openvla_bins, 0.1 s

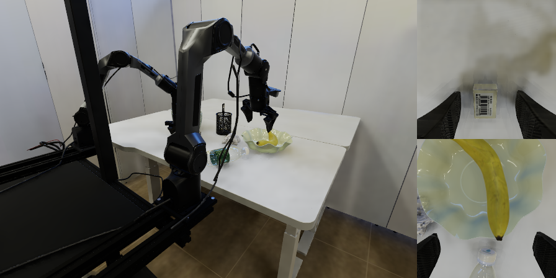R 195 -61 818, 19 75 63, 59 43 -69, 90. L -136 -3 1029, 2 93 36, 93 12 -36, 53. Camera 376, -1 -93 -36

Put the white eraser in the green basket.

108 132 120 120 125 143 232 128 128 128 128 128 128 132
